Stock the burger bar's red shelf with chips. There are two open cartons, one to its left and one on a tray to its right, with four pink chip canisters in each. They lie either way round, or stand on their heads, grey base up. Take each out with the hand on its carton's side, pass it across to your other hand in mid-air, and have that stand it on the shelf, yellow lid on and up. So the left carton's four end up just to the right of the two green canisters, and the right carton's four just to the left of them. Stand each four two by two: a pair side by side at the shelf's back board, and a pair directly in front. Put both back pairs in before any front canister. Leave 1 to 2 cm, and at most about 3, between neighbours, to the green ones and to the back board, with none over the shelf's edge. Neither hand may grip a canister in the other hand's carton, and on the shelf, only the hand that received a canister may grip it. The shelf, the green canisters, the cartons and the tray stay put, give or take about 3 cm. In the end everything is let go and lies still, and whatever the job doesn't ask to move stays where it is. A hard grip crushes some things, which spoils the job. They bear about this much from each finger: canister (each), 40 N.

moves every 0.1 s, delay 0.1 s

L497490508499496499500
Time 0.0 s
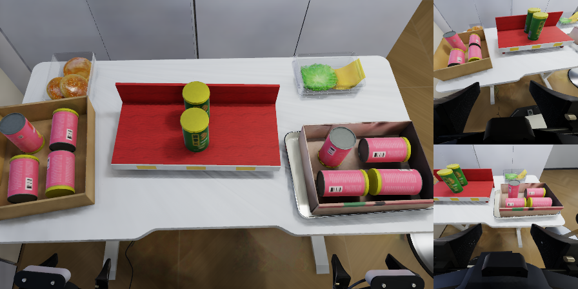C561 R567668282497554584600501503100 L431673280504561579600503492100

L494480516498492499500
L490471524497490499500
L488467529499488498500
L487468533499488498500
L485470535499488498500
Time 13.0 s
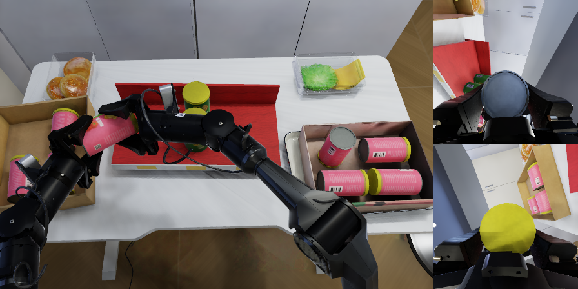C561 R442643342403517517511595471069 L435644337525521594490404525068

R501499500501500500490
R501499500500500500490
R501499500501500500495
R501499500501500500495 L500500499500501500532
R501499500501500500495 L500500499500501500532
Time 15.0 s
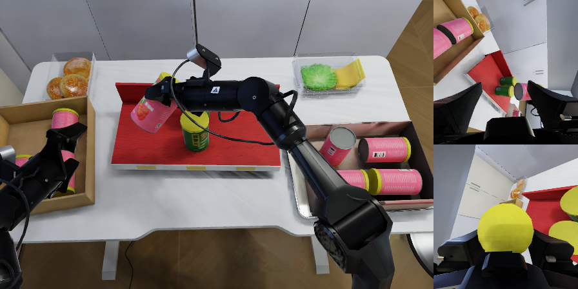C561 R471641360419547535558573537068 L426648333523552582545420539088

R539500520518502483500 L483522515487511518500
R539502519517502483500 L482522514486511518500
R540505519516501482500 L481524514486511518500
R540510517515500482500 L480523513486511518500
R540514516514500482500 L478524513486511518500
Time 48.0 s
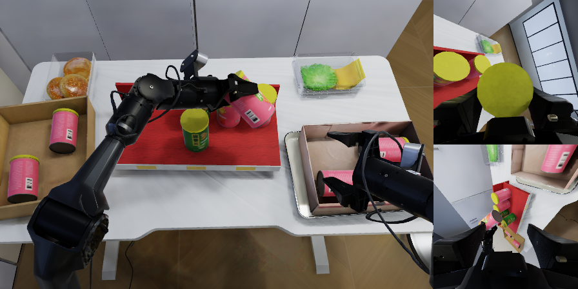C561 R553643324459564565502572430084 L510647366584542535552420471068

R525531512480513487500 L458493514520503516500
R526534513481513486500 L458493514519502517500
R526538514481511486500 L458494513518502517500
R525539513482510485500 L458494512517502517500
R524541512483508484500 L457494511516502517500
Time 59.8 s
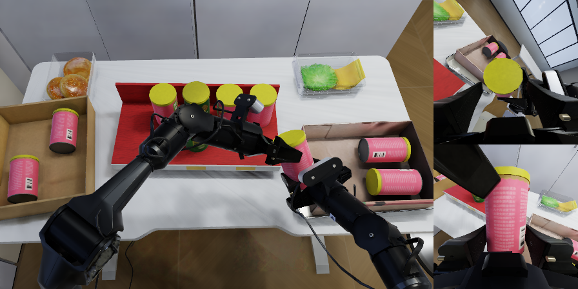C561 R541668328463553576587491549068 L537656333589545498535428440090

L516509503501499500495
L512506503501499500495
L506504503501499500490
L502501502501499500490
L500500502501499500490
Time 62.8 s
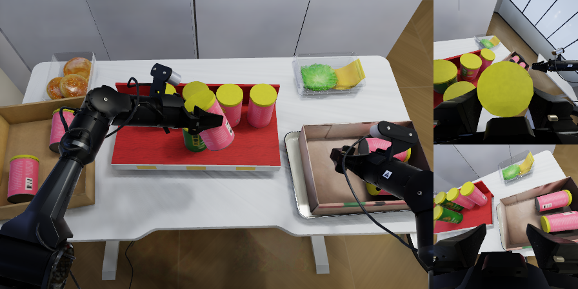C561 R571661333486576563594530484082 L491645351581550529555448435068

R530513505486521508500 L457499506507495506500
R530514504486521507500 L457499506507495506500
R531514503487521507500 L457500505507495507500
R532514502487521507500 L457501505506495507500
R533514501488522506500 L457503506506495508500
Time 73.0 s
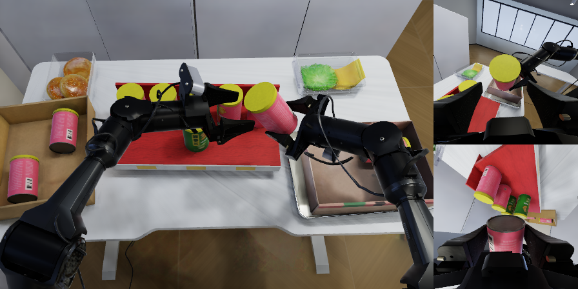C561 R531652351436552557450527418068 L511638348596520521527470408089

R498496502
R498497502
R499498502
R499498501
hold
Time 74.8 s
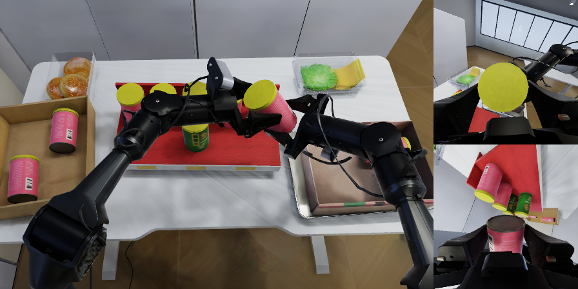C561 R530651352436551558448528419068 L525638351596518521525472407085

L502502502500499501490
L500501502500499501490
L499501502500499501490
L499501501499499501490
L499501500499499500490
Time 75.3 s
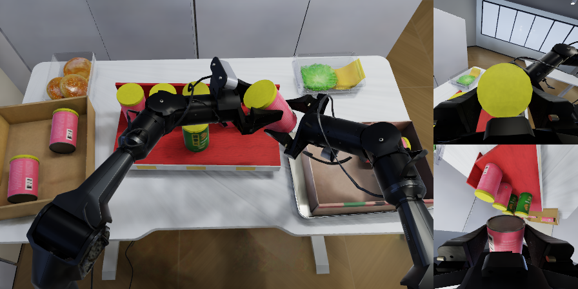C561 R530651352436551558448528419068 L526638352596518522527472408068

L499501500499500500490
L499501500499500500495
R500500501500500500532 L499501500499500500495
R500500501499499501532 L500501499499500500495
R507495495499499501519 L489501502500498503505
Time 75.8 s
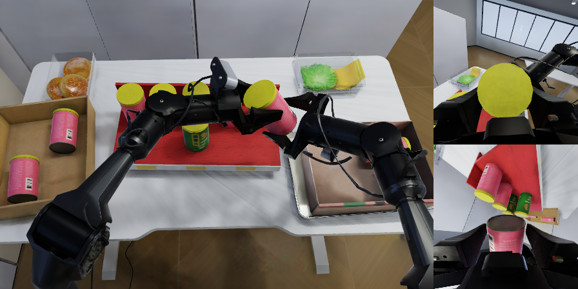C561 R530651352436551558448527419098 L526639352596519522527471408068

R513491490 L479502505501497506500
R519485482 L469501506501495509500
R523482477 L462498507501494510500
R527493480498499494500 L459498505501494511500
R530505485496499489500 L459500504500493511500
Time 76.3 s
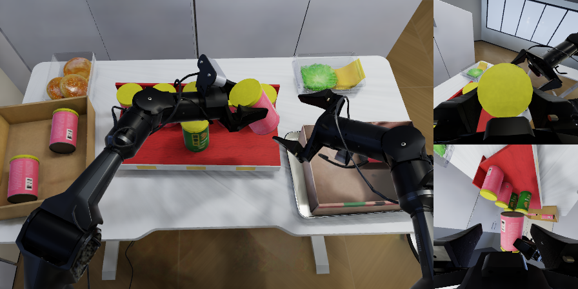C561 R538645346437550559447527420099 L515640355591530529536475410068

R531519492495500484495 L458502504499493511500
R532528497494500482495 L458502503499492511500
R532532501493500481491 L458503503499492511500
R533533503492500480493 L458503503499491511500
R535534504492500480500 L458504502499491510500
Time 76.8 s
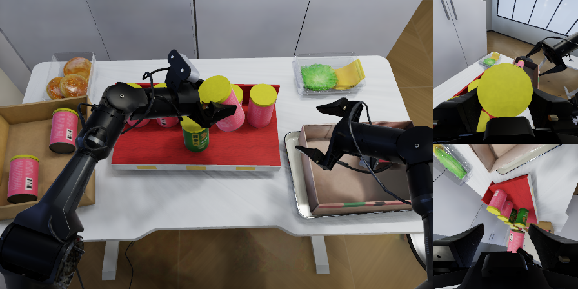C561 R550654345451567556454534418089 L498642358581544538550481416068

R536534503492500480500 L458504502499490510500
R538532503492500480500 L458504501499490510500
R539531504492500479500 L458504501499490510500
R541529505493500479500 L457505500499489510500
R542527505493499479500 L457506500499489510500
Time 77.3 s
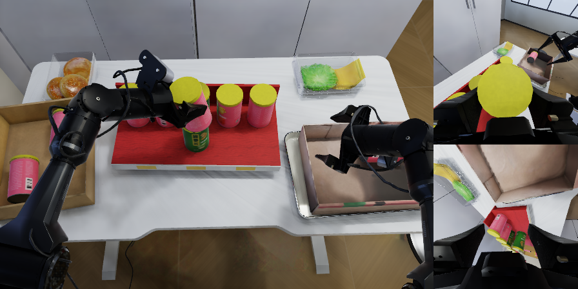C561 R563666346471583548464537414089 L482645359568556547564487424068

R544525506494499478500 L458507499499489509500
R545523506494499477500 L458508499499489509500
R546521506494499477500 L460512499499489508500
R546520507494498477500 L461515500499489508500
R547518507494497477500 L473522503501492506500
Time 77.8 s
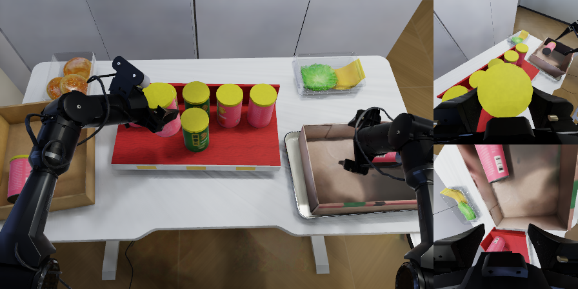C561 R581675349498592540478538410089 L465652358552567554576493435068

R548516507494497476500 L485528506502494503500
R548513507494497476500 L494532507503497502500
R548512508494496476500 L499532507503498501500
R534508506496497483500 L500520506503499500500
R531506506496497484500 L501520506
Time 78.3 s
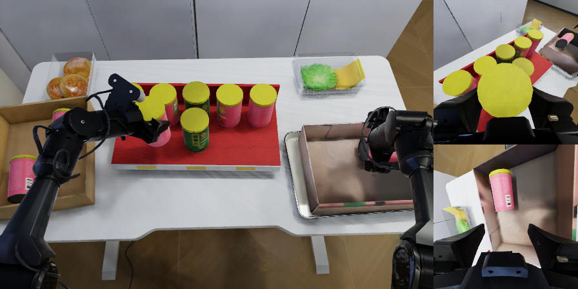C561 R596680351522592534492536407089 L462664359548568556579495439068

R530506507497497485500 L501520505
R530506507497497485500 L501522505
R523505506497497488500 L501517504
R517507505498498492500 L500514504
R512510504498499495500 L500512503
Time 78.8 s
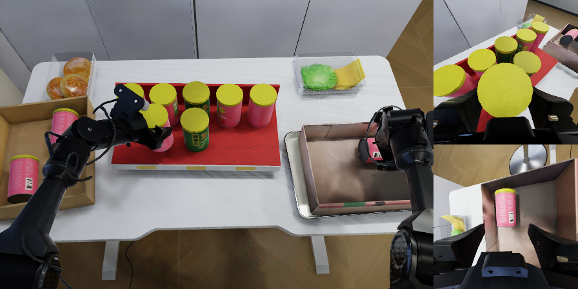C561 R603682353533589532500534406089 L462671360548567557579495439068

R509511504499499496500 L499511503501499501500
R508512503498499497500 L499511503
R507512502498499497500 L499510503
R507513501498499497500 L500510502
R507513500498500497500 L500510502
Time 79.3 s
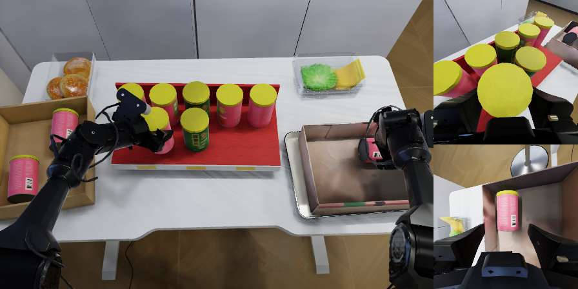C561 R604684355534588533502535406089 L462675360547567557579496439068

R506512500498500497500 L500508502
R505509499498499498500 L499505502
R505506499497499498500 L499503502
R504505499497499498500 L499502501
R504505499497499498500 L499502501
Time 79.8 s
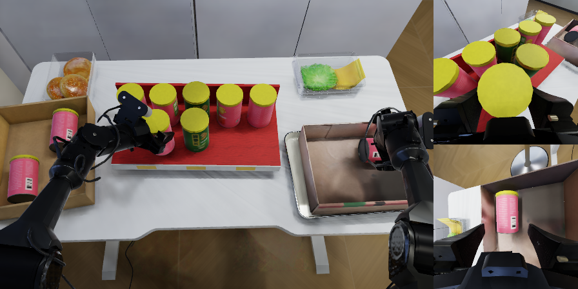C561 R605686355535588533501535406089 L462676360547567557579496439068

R504504499498499498500 L499502501
R504502499
R503501499
R502501499
R501501499
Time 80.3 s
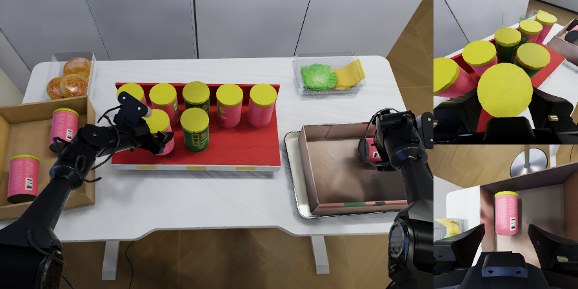C561 R605687355536588532503533406089 L462677361547567558579497439068

hold
hold
R502509502 L503504504501500501500
R504518505499500499500 L506508509
R504528509 L506509509
R502534513 L504508507501499501500
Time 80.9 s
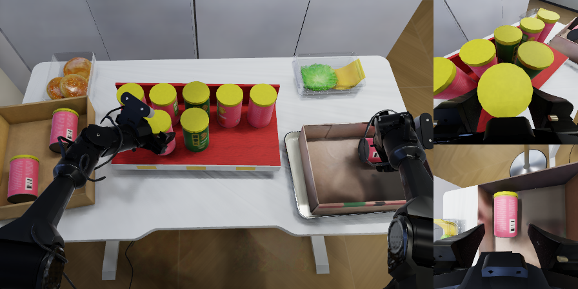C561 R607692356537588530504531405089 L463680362546568557579497439068

R500534514 L503503505
R498532513 L502501503
R497525511 L501501501501500500514
R497519509 L500501501500500500513
R496510506502499500495 L500501500500500500507
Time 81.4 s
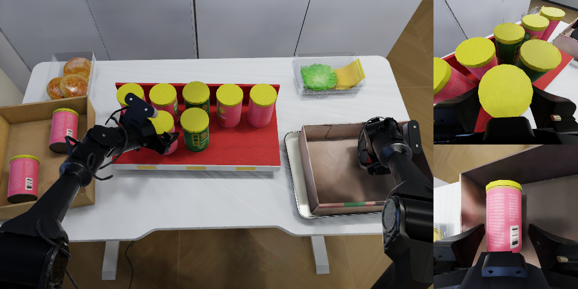C561 R608705360538588530502531405089 L464681363545567559580498440080

R496503503502499501495
R496499501502499501490 L497497496
R496497501501500501490 L495493493
R496497501501500501490 L492487488
R496496501501500500490 L490481485
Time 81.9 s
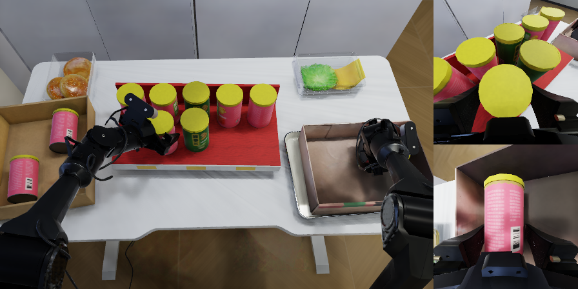C561 R608706361538587531503532405070 L463679362545567560580500440080

R497488501501500500490 L488477482
R497480500501500500490 L488477481499502499500
R498467500501500500495 L488477481
R497455501502500500495 L489477481
R495450501502499500495 L496476481497501498509
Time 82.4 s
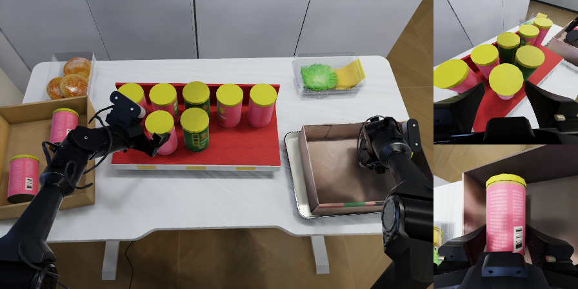C561 R608699360538587531504532405068 L459671357546566559579499439080

R492449500502497499505 L502474483496501496509
R484456500502490495500 L511475486495502493505
R477462499502484491500 L518476489494502492500
R471468500503480488500 L523480491493502491500
R471472498502479487500 L527482491493502490500
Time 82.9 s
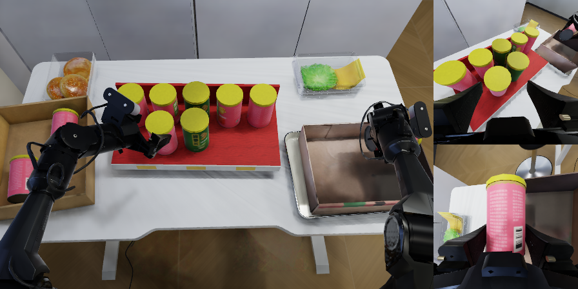C561 R602684360540584537519531407068 L463663352553566554578487439090

R471475498503479487500 L530485491492503490500
R471475499504478487500 L530488492491504490500
R470476499505478487500 L531489493491504490500
R470476499505477487500 L531490492490503490500
R469477498506477487500 L531491492490503490500
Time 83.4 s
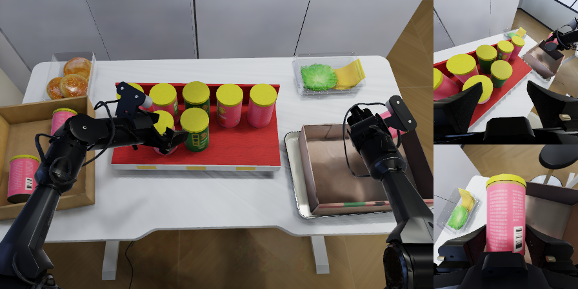C561 R590677358542576550551526418068 L474658350563563546574471439090

R469478497506477488500 L531491491490503490500
R468480496506477488500 L531491491490504490500
R468481495505477488500 L531491490490504491500
R467482494505477488500 L531491489490504491500
R466482493506477489500 L530491489489504492500
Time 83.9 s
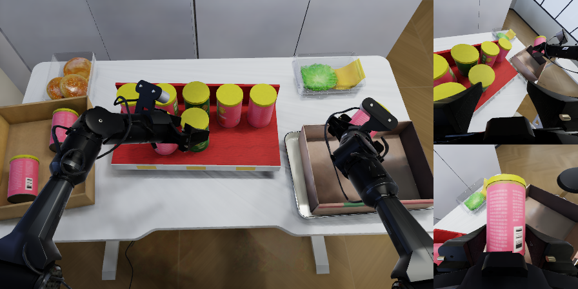C561 R577671354535566566580516442068 L488656347573559535566453441090

R466483491506477489500 L530491488489505492500
R466484490506477489500 L530492487489505492500
R466486489506477489500 L530492486489505492500
R465487488506476490500 L529492486489505493500
R465489486506476490500 L529491485489505493500
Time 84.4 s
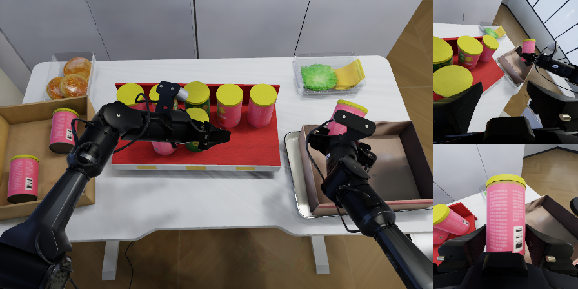C561 R564668349521558579595505471068 L499653344580555523558439446090

R465490484506476490500 L528491484489505494500
R465491482506477490500 L528492483489505494500
R466492481506477490500 L528492483489505494500
R467493480506477490500 L528492483489505494500
R467495478506476491500 L527492483489506495500
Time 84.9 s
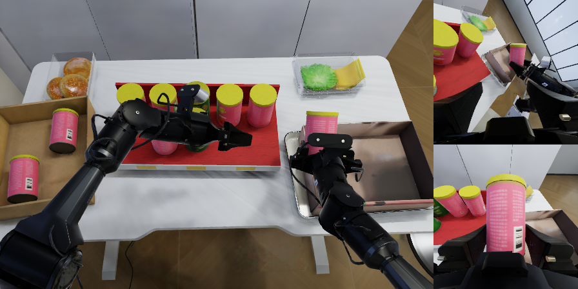C561 R553667342505552585600491499068 L510652339585551513551428452090

R469496478506478492500 L526495485491505496500
R473497480505480493500 L522498487493504497500
R477497483505484494500 L519499490495503498500
R485496489504489497500 L512498494497502498500
R488496490503491498500 L509498496
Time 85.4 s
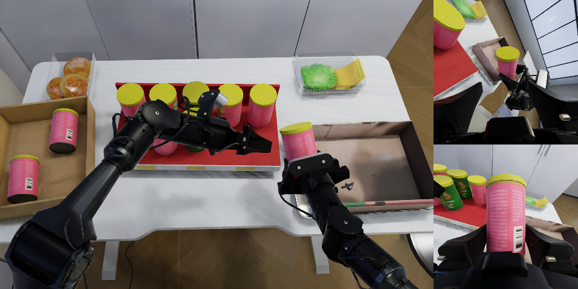C561 R543668334489548587595479523068 L518652335587549504546422457090

R489496490503492499500 L508499498
R489496490503492499500 L508500499
R489497491502493499500 L507500500
R490496492502493499500 L507499501
R490496492502493499500 L507499501
